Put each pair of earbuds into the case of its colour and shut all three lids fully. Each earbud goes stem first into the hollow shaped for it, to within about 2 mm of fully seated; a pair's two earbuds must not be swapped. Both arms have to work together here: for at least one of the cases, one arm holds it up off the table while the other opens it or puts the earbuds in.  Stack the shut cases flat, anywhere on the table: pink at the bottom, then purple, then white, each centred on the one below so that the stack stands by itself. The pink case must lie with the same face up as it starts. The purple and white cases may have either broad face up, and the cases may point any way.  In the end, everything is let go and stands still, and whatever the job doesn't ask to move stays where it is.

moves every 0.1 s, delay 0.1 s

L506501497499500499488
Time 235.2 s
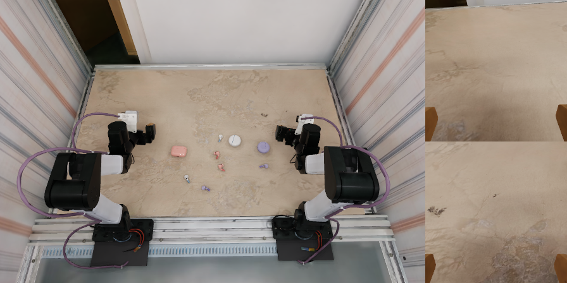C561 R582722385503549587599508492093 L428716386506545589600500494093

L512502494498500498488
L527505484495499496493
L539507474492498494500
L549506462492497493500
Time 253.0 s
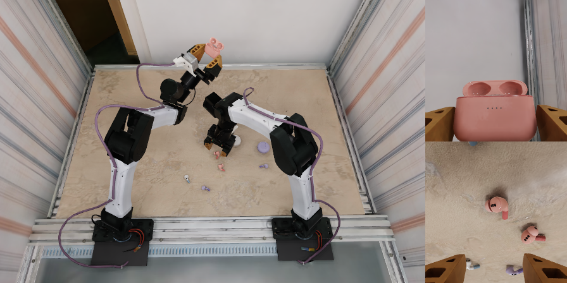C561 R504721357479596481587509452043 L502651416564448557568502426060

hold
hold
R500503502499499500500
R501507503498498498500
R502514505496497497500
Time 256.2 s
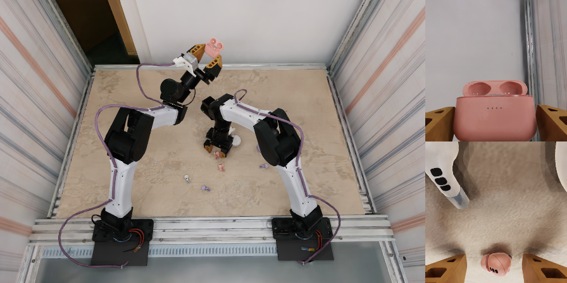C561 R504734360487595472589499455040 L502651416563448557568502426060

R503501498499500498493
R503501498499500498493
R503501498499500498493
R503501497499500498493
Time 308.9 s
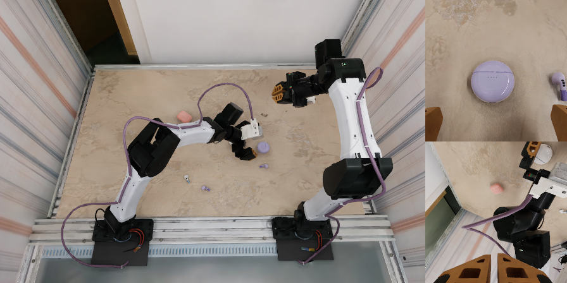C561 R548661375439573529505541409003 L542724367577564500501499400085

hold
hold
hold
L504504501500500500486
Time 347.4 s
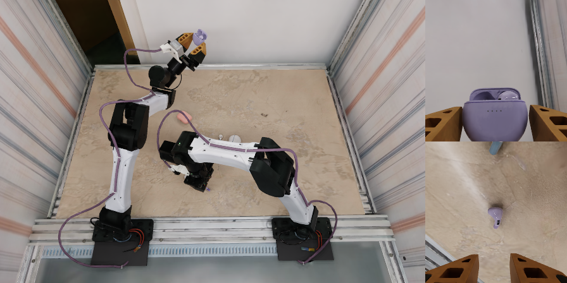C561 R495721325519598493540499591022 L490654434567448553566508425049

hold
R499504501500501499514
R498507502500501498514
R497516503499502496508
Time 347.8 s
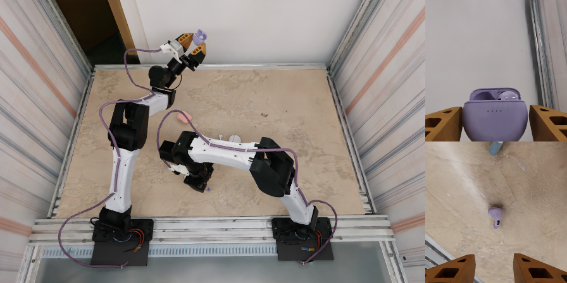C561 R495720325519598493540499591031 L490654434567448553566508425049

R497524503498503494500
R498528503498503493500
R498526502498503493500
R499521502499502495500
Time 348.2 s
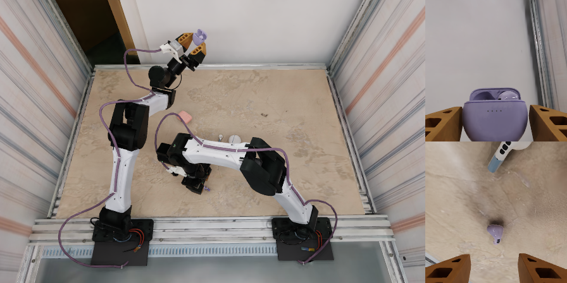C561 R493726326523597491540499591035 L490654434567447553566508425049

R499518501499502495500 L501502501
R501515501499502496500
R500515501499502496500
R502512500499502496500
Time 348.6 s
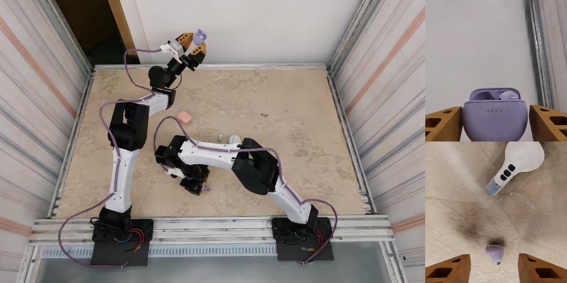C561 R492731326526596490540499592035 L490653434567447553566508425049

R502510500500502497500
R503507500500502497500
R503506500500502498500
R503506500500502498500
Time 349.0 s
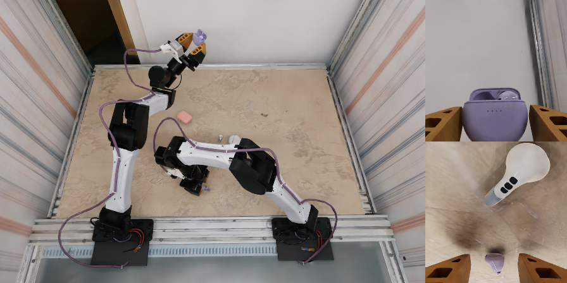C561 R492732327527596489540499592035 L490653434567447553566508425049

R503506500500502498500
R503505500500502498500
R503504500
R502503500
R502502499
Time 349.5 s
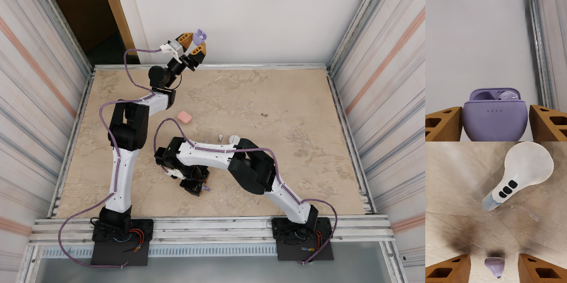C561 R492733326528595489541498591035 L490654434567447553566508425049

R502501499
R502501500
R502501500
R502501499
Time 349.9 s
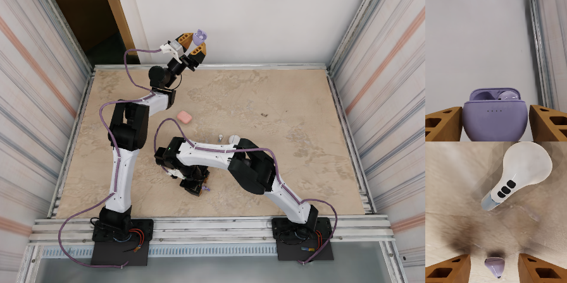C561 R492733326528595489542498591035 L490654434567447553566508425049

R502501499
hold
hold
hold
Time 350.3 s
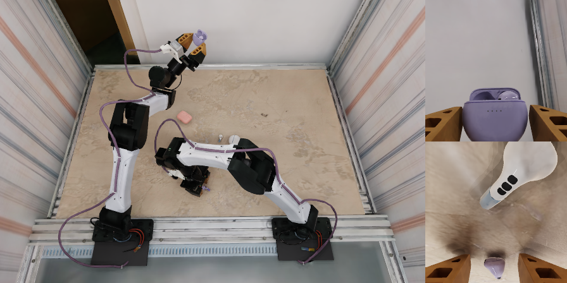C561 R493734326529595489542498591035 L490654434567447553566508425049

hold
R499500500500500500495
R499500500500500500495
R499500500500500500493
R499500501500500500493
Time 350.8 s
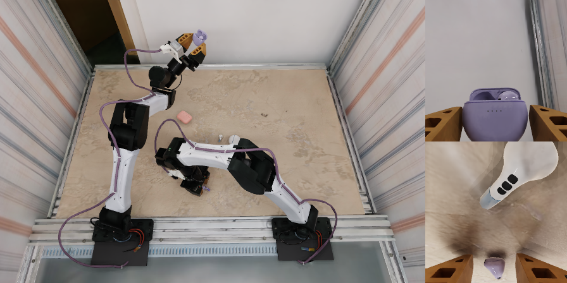C561 R493734326529595488542498591030 L490654434567447553566508425049

R499500501500500500493
R499500501500500500493
R499500500500500500493
R499500500500500500493
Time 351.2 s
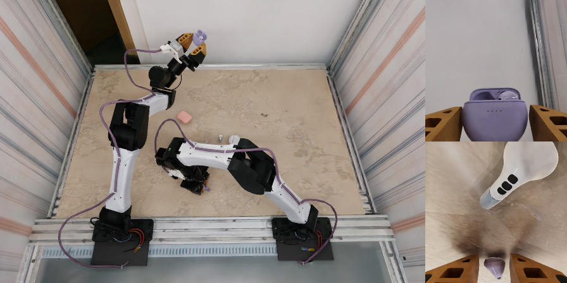C561 R493734326529595488542498591021 L490654434567447553566508425049

R499500500500500500493
R499499501500500500493
R499500501500500500494
R499500500500500500495
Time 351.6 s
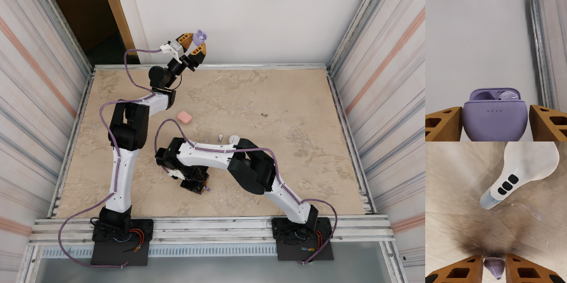C561 R493734326529595488542498591015 L490654434567447553566508425049

R499500500500500500495
R499500500500500500506
hold
hold
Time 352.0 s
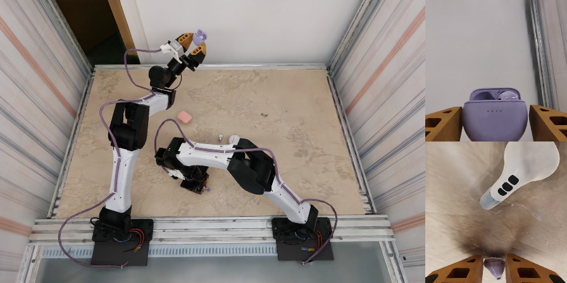C561 R493734326530595488542498591015 L490654434567447553566508425049

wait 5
R499496501501500502500
R499493501
R499485500502500504500
R498478500502500506500
R497457508507503512500
R496437516511507517500
R498414527517513523500 L506501497501501500490
R503404537521518525500 L512502495
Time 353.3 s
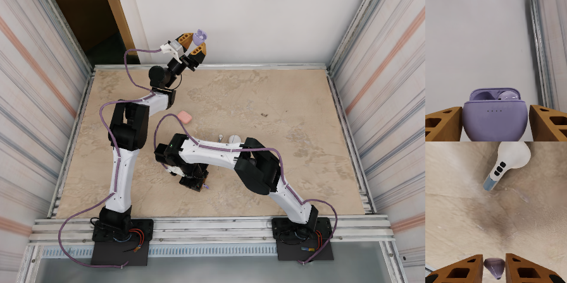C561 R491725328521597492545498589015 L490654434567447553566508425049

R512403541522521525500 L529505489503503501490
R516404541523523524500 L545509483504505501490
R522405541523525524500 L566512473505508501490
R527403541524527525500 L576514465506509501490
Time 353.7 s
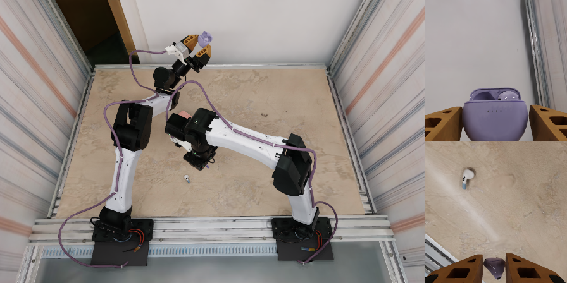C561 R493698339497600508563496578015 L497656432569447550563509423049

R538405542524531524500 L576513459507509501490
R545406543524534524500 L571511457507509500490
R552411543523538523500 L565509455508508499490
R558414543523541523500 L561508454508508498490
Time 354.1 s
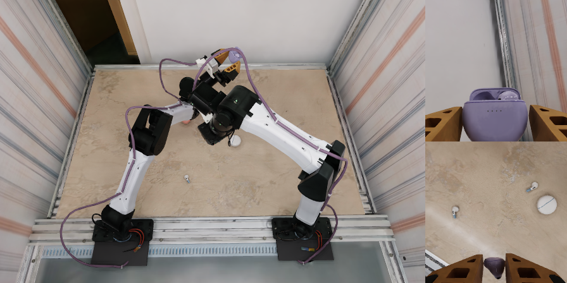C561 R503673351481593530584499555015 L524662419576449539551512415049

R564419542523544522500 L560509450508507498490
R569422540523546523500 L559510446508508498490
R576427539523550522500 L552509447507507498490
R581430538523552522500 L545507450507507497490
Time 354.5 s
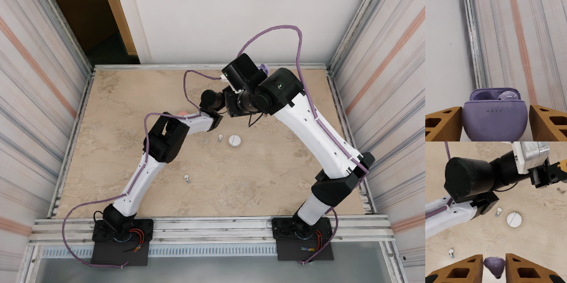C561 R521654364483583553598510515015 L545667404581448528541516410049

R582444543522555520500 L530504463506504497490
R582457547520557518500 L519501474505503497490
R571487554513552510500 L506498487503500497490
R557512561506545504500 L500495493503500497490
